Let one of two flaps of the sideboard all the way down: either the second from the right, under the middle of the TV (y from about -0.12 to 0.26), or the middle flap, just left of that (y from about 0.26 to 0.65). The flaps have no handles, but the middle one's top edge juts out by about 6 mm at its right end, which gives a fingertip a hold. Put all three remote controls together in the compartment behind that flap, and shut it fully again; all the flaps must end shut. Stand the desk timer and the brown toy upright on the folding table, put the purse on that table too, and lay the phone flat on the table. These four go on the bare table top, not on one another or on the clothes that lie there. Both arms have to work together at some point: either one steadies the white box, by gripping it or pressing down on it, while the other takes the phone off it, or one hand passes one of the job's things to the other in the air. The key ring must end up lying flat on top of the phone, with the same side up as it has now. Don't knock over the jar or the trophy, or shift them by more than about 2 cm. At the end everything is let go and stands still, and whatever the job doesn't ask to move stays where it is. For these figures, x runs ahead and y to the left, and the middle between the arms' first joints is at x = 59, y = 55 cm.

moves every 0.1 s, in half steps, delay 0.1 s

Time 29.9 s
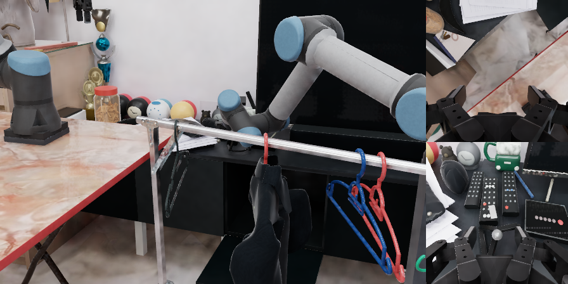C518 R521642716511562578599500486055 L387540702501600500550500414085

R495496526
R502506508
R503510501
R503510501
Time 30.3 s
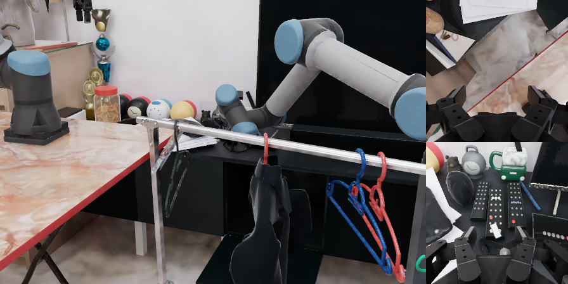C518 R519641719511562578599500487055 L387540702501600500550500414085

R504508500
R504508500
R503506501
R500504500
hold
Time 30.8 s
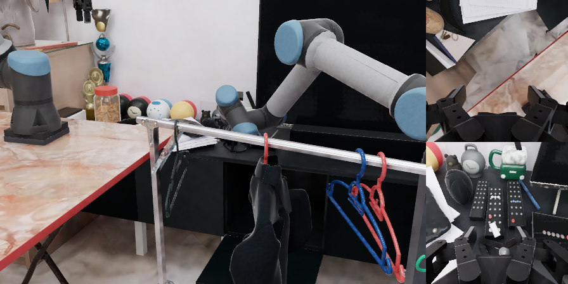C518 R520642719511562578599500487055 L387540702501600500550500414085

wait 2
R502500496
R504500491
R504500488
R503500486
R503500486
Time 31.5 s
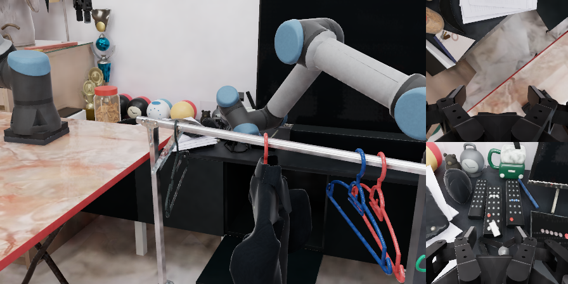C518 R521642718511562578599500486055 L387540702501600500550500414085

R501500486
R500500488
R498500489
R500498488
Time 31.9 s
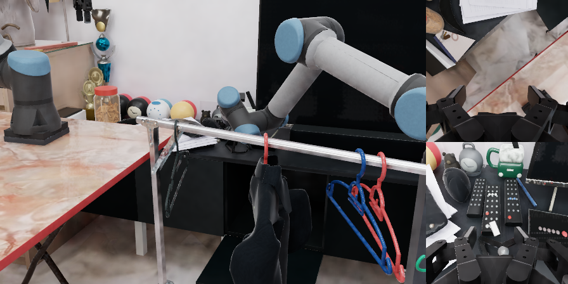C518 R521642716511562578599500486055 L387540702501600500550500414085

R500498488
R500498488
R498500489
R497498488
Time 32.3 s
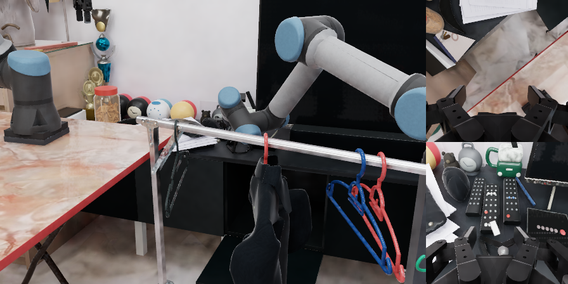C518 R522642715511562578599500486055 L387540702501600500550500414085

R497498488
R497498488
R497500490
R498500489
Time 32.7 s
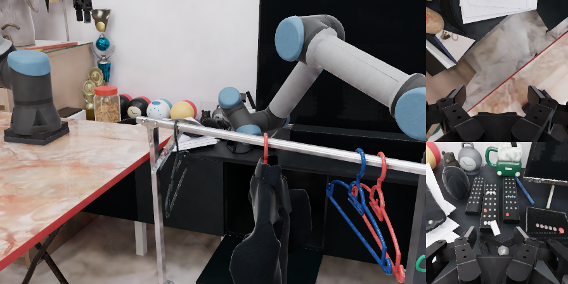C518 R522642714511562578599500486055 L387540702501600500550500414085

R498500489
R498500489
R498500489
R497498490
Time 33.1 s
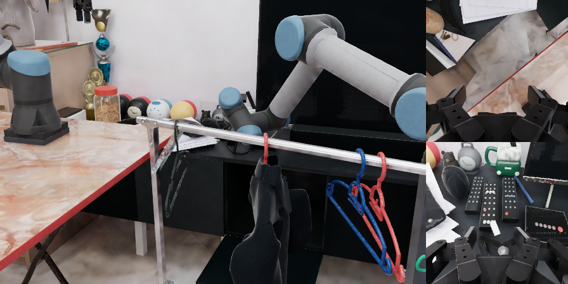C518 R523642714511562578599500486055 L387540702501600500550500414085

R498498492
R496498493
R496498493
R495498496
R495498496
R495498496
R497500495
R498500497
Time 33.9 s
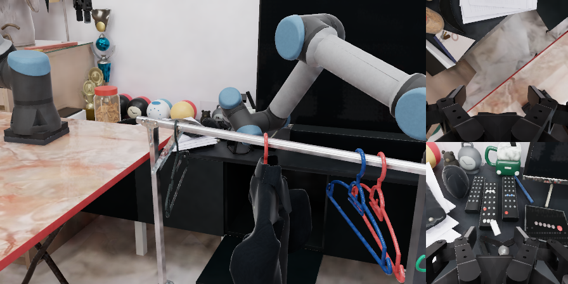C518 R522642713511562578599500486055 L387540702501600500550500414085

R498500497
R498500497
R498488497
R498476497
R498448497500498500495
R496426498501498502495
R497442499
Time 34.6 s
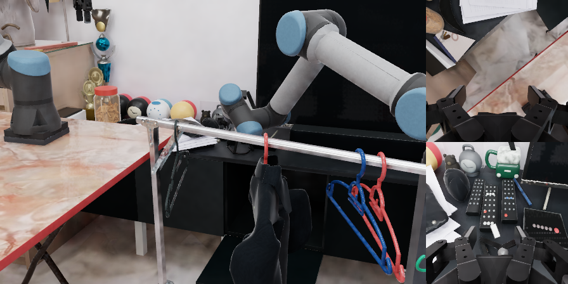C518 R522635713510562578599499487050 L387540702501600500550500414085

R497470499
R498494501
R498494501
R498494501
R498494501
R498496501
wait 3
R513510537495502499500
R548536614482506501500
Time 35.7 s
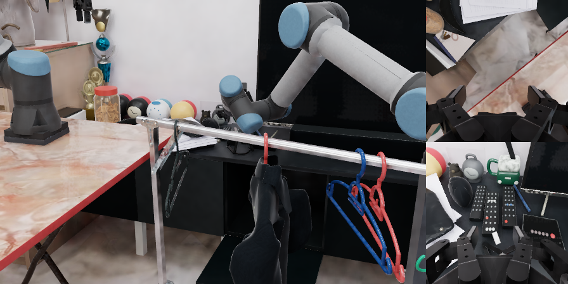C518 R522632714510562578599500487050 L387540702501600500550500414085

R587558677470508504500
R592556662471508506500
R555534583483504503500
R520516521
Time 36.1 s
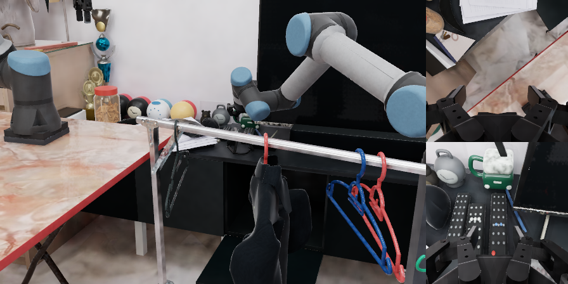C518 R535639740511574567599500483050 L387540702501600500550500414085

R504510500
R504510500
R504510500
R502506499
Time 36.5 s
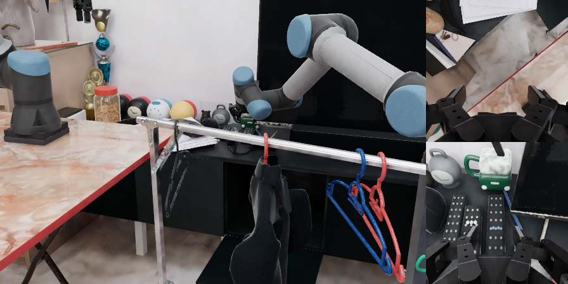C518 R536640740511574566599500483050 L387540702501600500550500414085

R502506499
R502504499
hold
hold
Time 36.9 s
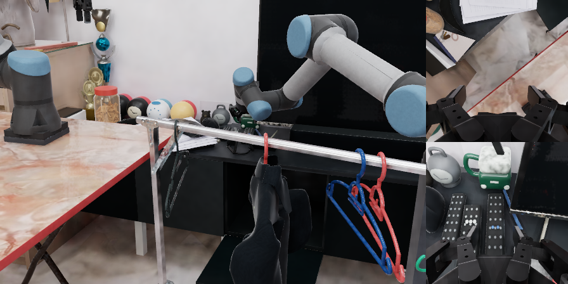C518 R536640740512574566599500483050 L387540702501600500550500414085

hold
R501512506
R503522510
R504530514
R503524512
R502524515
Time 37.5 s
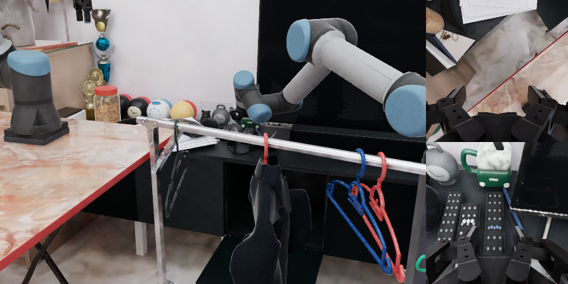C518 R536645742512574566598500483050 L387540702501600500550500414085

R502526515
R502528515
R502528515
R501528513
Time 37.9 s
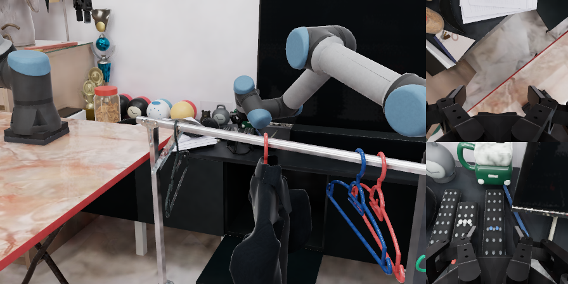C518 R537650744512574566598500483050 L387540702501600500550500414085

R501530513
R500528512
R502526511
R501524509
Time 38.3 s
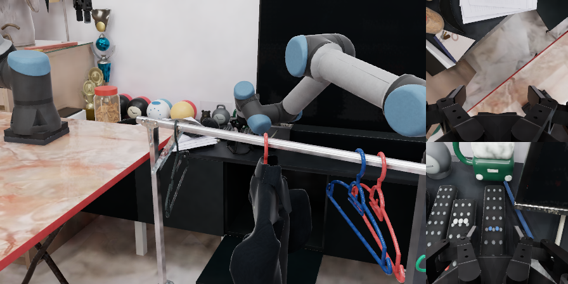C518 R537655746512574566598500483050 L387540702501600500550500414085

R500518507
R501516506
R502516503
R503514501
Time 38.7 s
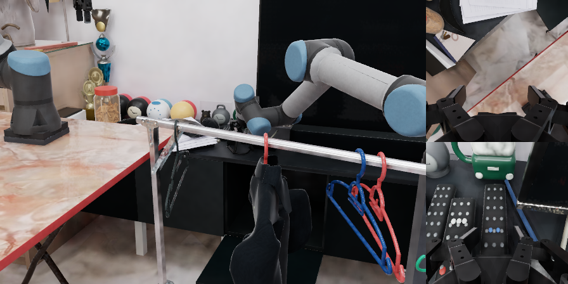C518 R537657747512574567598500483050 L387540702501600500550500414085

R500510500
R501508497
R501508497499502498460
R501506497499502498460
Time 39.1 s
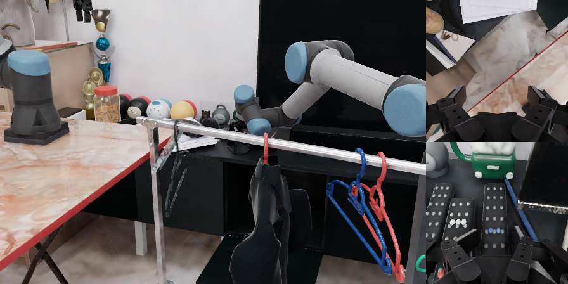C518 R538658747512574567598500482048 L387540702501600500550500414085

R499506498499500498460
R498502497500498500460
R498502497500500500460
R498502497500500500460
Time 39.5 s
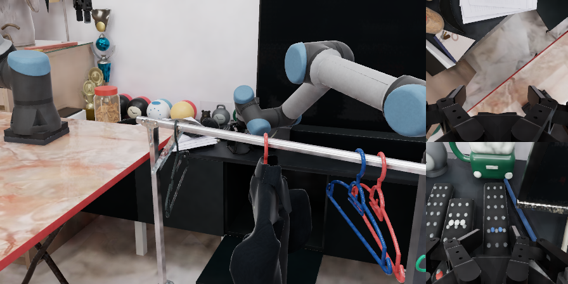C518 R538658747512573567598500482042 L387540702501600500550500414085

R498502497
R498502497
R498504497
R498504497
R496482493
R494462490
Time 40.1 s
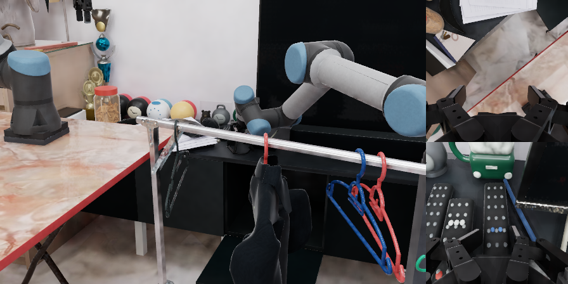C518 R538658747513573567598500482041 L387540702501600500550500414085

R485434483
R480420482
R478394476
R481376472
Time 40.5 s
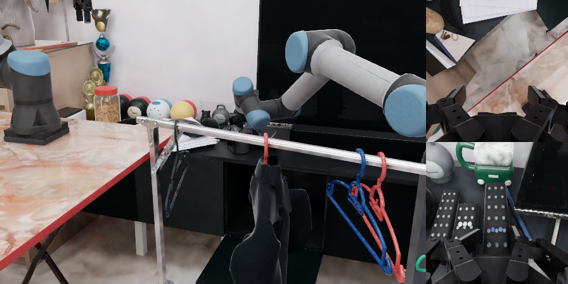C518 R536646744513574566598499482041 L387540702501600500550500414085

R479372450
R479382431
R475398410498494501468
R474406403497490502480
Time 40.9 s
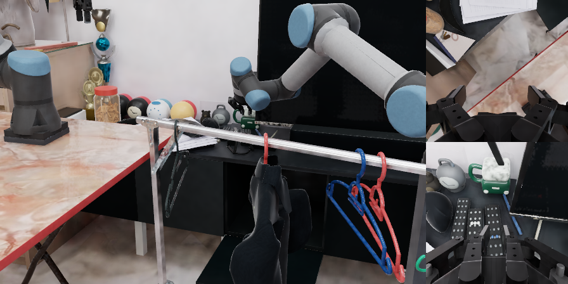C518 R533627733512574566598499483008 L387540702501600500550500414085

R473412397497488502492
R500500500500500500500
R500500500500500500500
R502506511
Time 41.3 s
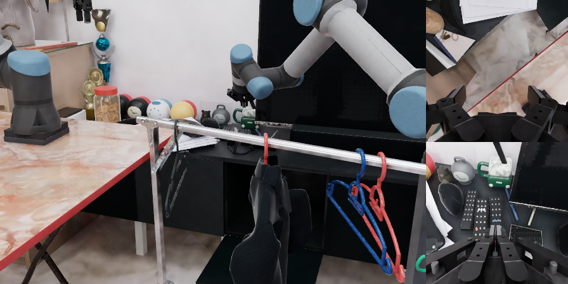C518 R533624727511576564599498485001 L387540702501600500550500414085

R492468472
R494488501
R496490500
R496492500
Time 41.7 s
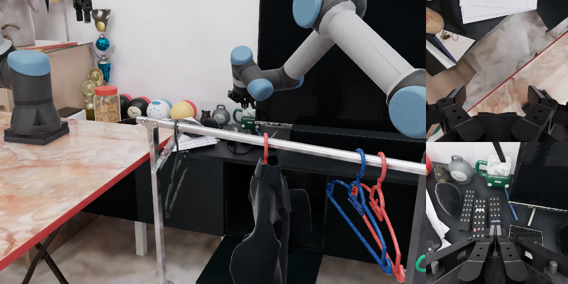C518 R532621723510576564599499486001 L387540702501600500550500414085

R497494502
R498496501
R498496501
hold
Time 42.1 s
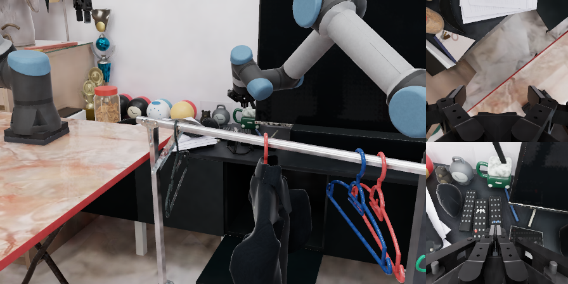C518 R532620723510576565599499486001 L387540702501600500550500414085

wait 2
R499502494
R496508474503494501499
R492514449503488501499
R490520422505482501499
R490522399505480501499
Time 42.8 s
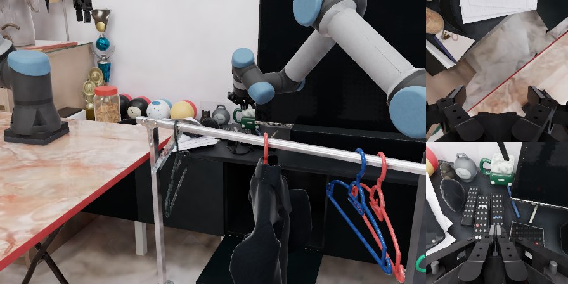C518 R530622716505575566600500492001 L387540702501600500550500414085

R495522377508476502499
R501518359511472503499
R509510349513470502499
R516500342513472502499
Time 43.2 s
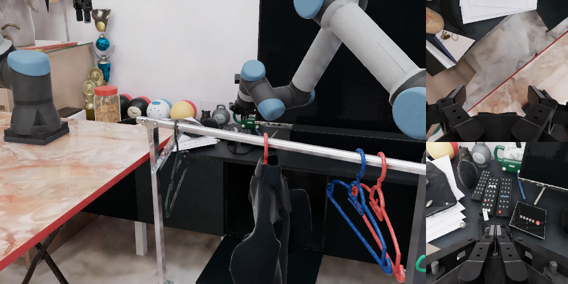C518 R530625692493570571600501509001 L387540702501600500550500414085

R524492343510472501499
R527484348510474501499
R529480363510476501499
R528478385510480501499
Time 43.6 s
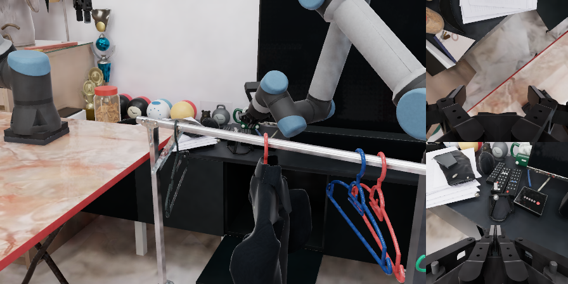C518 R535623664480565574597501525001 L387540702501600500550500414085

R524480413507484500499
R515486444504490500499
R508494474
R502500492
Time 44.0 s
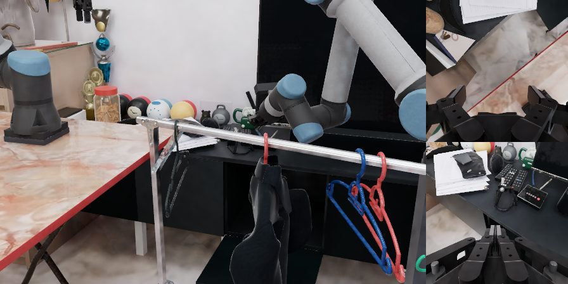C518 R538620652475562574595500532001 L387540702501600500550500414085

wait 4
L501500502
L507498508500496500500
L516494514500490500500
L523490523500486500500
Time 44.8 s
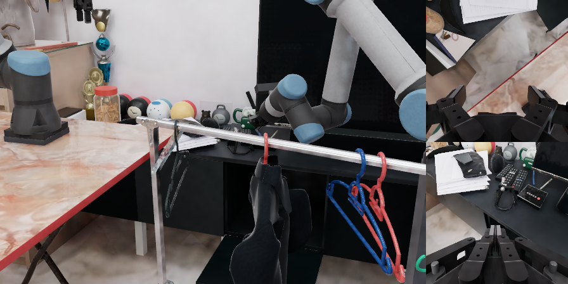C518 R538620652475562574595500533001 L388540703500600500552500415085

L533486531500482500500
L541486541500478500500
L551484549500472500500
L557486555500468500500
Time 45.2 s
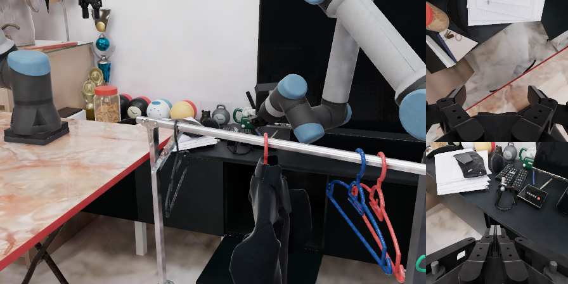C518 R538620652475562574595500533001 L394538710500600500564500423085

L565486561502464499500
L573490566502460499500
L581492572500458500500
L587498578500456500500
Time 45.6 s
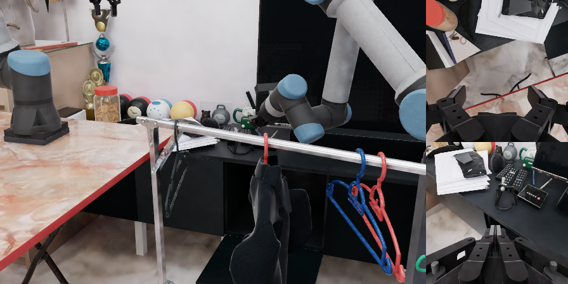C518 R538620652475562574595500533001 L407536721500600500581500441085

L594504581500454500500
L598512583500450500500
L603518585500448500500
L607526587500446500500
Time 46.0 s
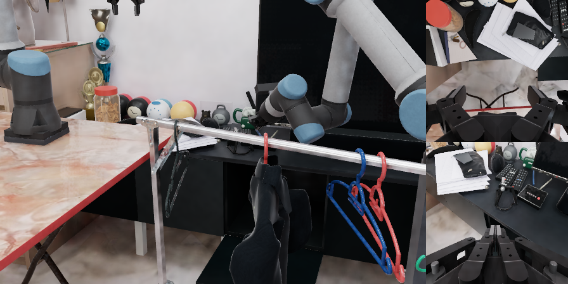C518 R538620652475562574595500533001 L424537737500600500595500469085

L612536588500446500500
L614546587500444500500
L616554586500444500500
L616564584500442500500
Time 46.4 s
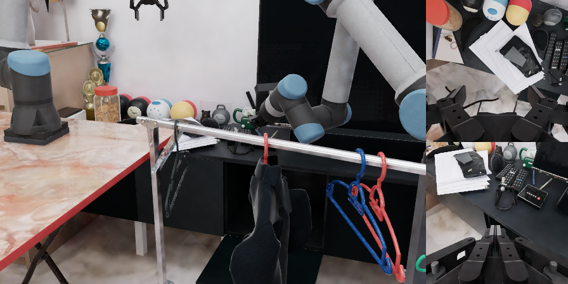C518 R538620652475562574595500533001 L444545753500600500600500504085

L615572582500442500500
L614582576500442500500
L610588573500444500500
L609596567500444500500
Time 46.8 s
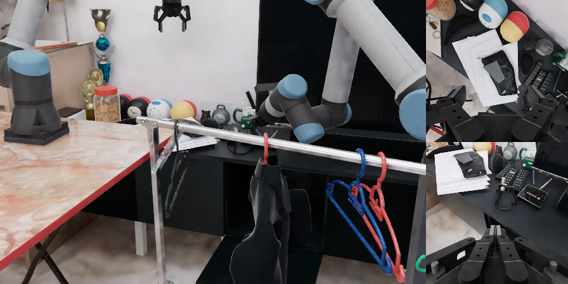C518 R538620652475562574595500533001 L464559767500600500592500540085

L604602563500446500500
L599606555500446500500
L594610551500448500500
L587612543500448500500
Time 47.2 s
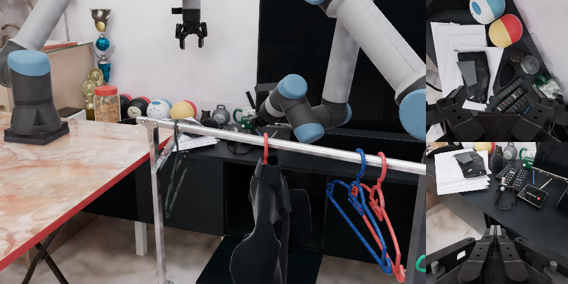C518 R538620652475562574595500533001 L482578778500600500572500569085

L582612539500450500500
L574610532500452500500
L568608527500456500500
L560606522500460500500
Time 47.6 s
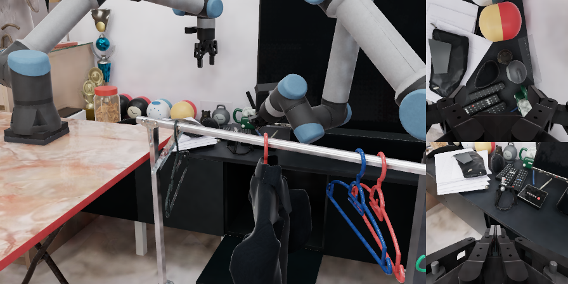C518 R538620652475562574595500533001 L496598785499600500548500588085

L555600518500462500500
L548592513500466500500
L541584510500470500500
L533574508500474500500
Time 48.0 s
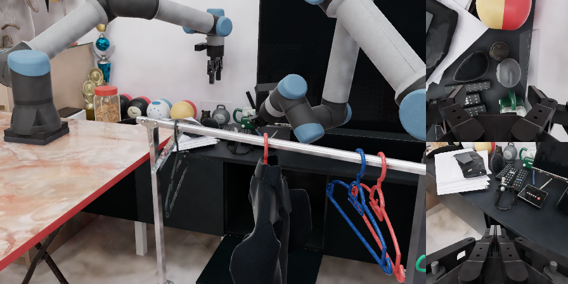C518 R538620652475562574595500533001 L504614787499600500527500596085

L527564507500478500500
L523552503500482500500
L517540501500488500500
L512526500500492500500
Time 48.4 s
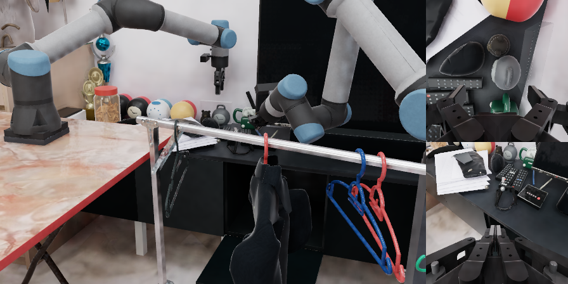C518 R538620652475562574595500533001 L508624789499600500515500599085

L506512499
L503506498
L503504498
hold
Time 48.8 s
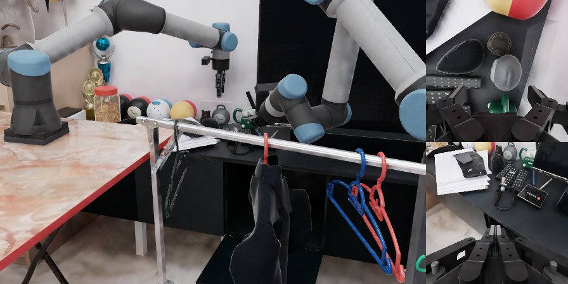C518 R538620652475562574595500533001 L509625788499600500514500599085

hold
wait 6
L501508506502508499460
L503516512504516500460
L503524520506524499460
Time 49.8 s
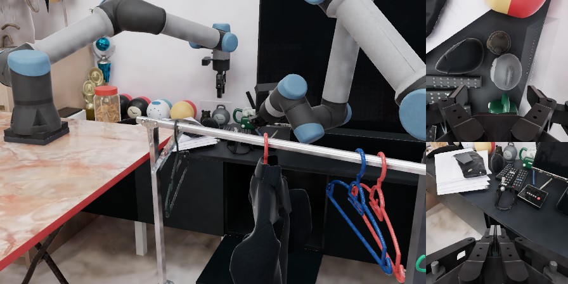C518 R538620652475562574595500533001 L509627789500600501518499598068

L502526522506524499472
L499516514503516498486
L498506508502506499500
L497510507
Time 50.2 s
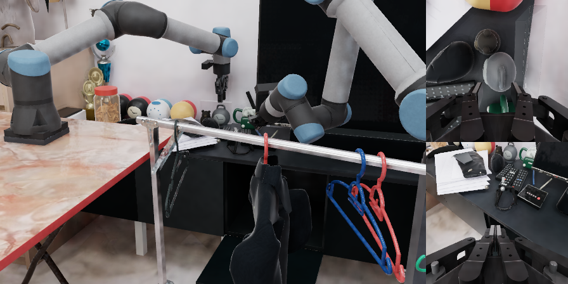C518 R538620652475562574595500533001 L510630791501600503528497596040

L499520510
L499524510
L496520509
L496518509
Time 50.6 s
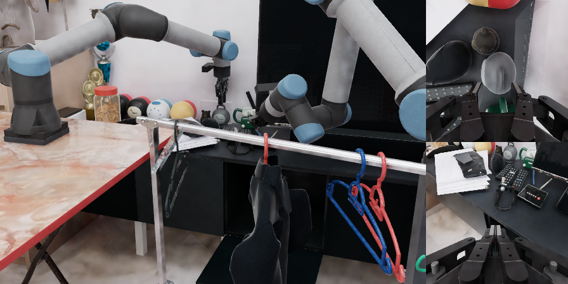C518 R538620652475562574595500533001 L511634792501600503528497596040

L495514508
L497510507
L494502506
L494502506
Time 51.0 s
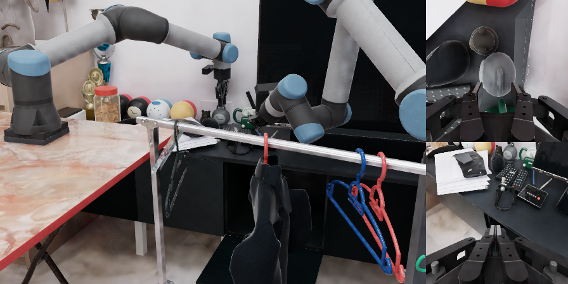C518 R538620652475562574595500533001 L511636793501600503528496596040

L493500504500500500460
L495500503500500500460
L495500503500500500462
L498496504500500500477
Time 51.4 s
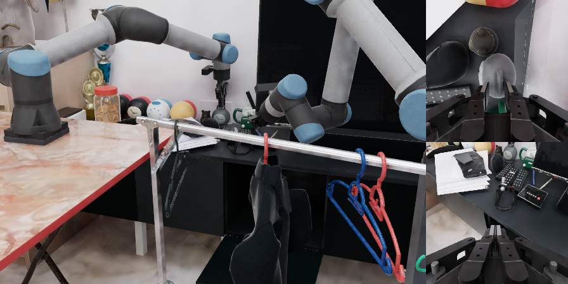C518 R538620652475562574595500533001 L510636793501600503528497596009

L499496503500500500491
L498498501500500500492
L500500500500500500492
hold
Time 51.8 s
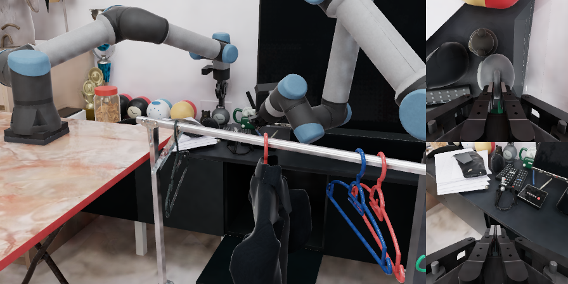C518 R538620652475562574595500533001 L510636793501600503528497596008

hold
hold
hold
L500468500
L500434500
